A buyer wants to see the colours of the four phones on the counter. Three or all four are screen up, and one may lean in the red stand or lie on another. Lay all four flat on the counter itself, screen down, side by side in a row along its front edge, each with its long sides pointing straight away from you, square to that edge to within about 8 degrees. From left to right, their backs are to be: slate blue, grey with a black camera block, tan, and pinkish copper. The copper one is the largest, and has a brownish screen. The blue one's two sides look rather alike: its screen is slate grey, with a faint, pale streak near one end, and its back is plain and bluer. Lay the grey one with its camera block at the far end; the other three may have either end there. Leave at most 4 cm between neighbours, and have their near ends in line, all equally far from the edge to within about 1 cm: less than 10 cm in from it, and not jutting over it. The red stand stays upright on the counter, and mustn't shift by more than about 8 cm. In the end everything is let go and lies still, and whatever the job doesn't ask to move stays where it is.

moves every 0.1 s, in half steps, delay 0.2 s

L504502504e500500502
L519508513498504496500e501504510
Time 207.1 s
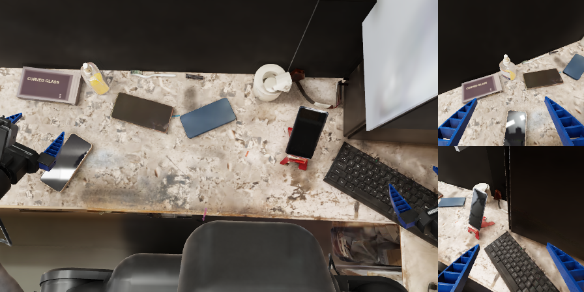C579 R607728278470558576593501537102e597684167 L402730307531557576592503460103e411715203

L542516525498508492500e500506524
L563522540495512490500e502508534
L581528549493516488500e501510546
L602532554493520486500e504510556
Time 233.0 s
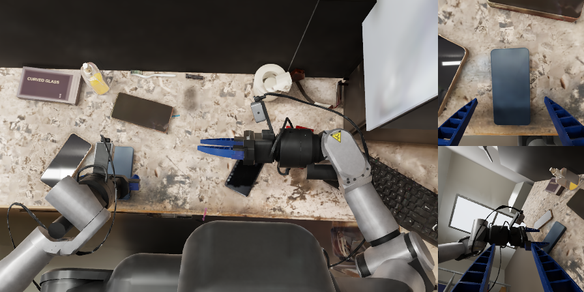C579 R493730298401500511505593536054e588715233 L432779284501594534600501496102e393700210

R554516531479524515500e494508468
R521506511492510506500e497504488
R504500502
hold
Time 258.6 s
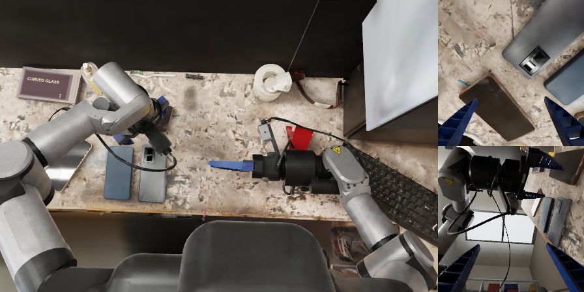C579 R496750288400502506502599510101e589715234 L451779320500600498432498427102e414686273

L482502537502448498500e525508508
L491502521500470498500e514506505
L497500508500488500500e508502503
L504500502
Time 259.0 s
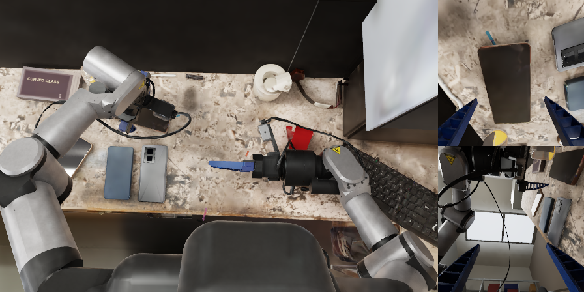C579 R496750288400502506502599510101e589715234 L447780330500600500470500405102e419688275

hold
hold
hold
L502512500
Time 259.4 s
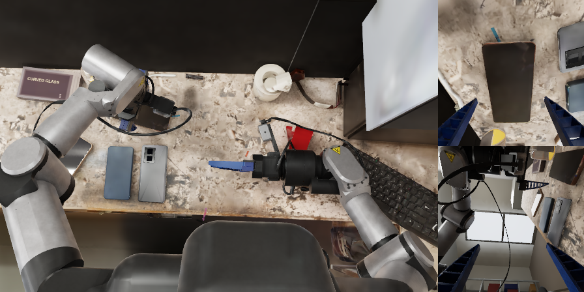C579 R496750288400502506502599510101e589715234 L447780331500600500474500404102e420689275

L502524500
L500530498
L498530496
L500528496
L500526496
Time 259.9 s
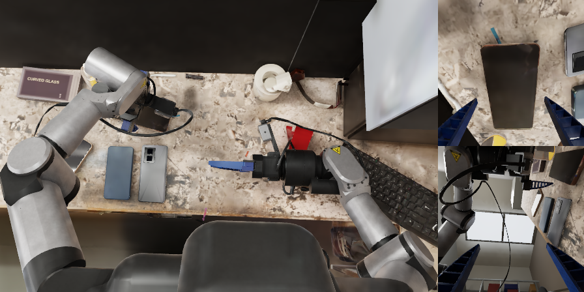C579 R496750288400502506502599510101e589715234 L447784332500600501473501404102e422690275

L500520496
L498518498
L498518498
L500512496
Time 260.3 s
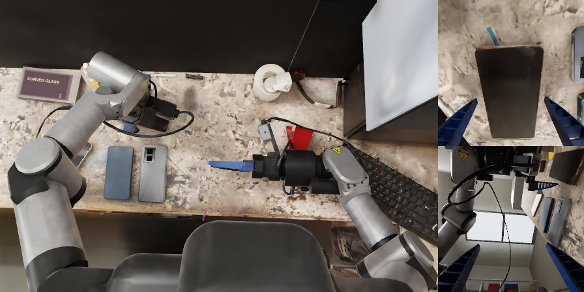C579 R496750288400502506502599510101e589715234 L447788332500600501473501404102e425692275

L500506496500500500460
L500504498500500500460
L500504498498500500472e500494504
L498502498498500500481
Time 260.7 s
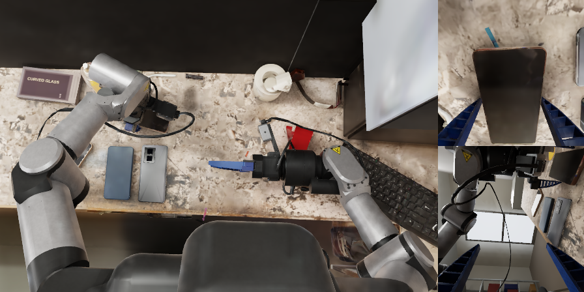C579 R496750288400502506502599510101e589715234 L447789331500600501473501404084e426693275

L496502498500500500481
L498502496500500500481
L498490496
L498478498
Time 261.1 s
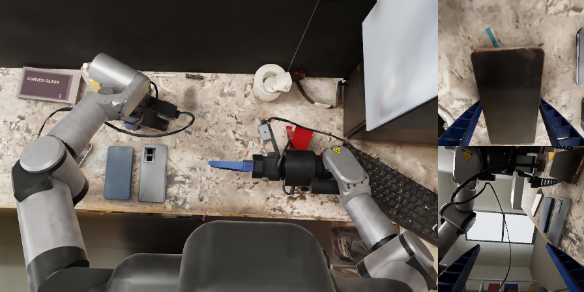C579 R496750288400502506502599510102e589715234 L447790332500600501473501404080e426692276

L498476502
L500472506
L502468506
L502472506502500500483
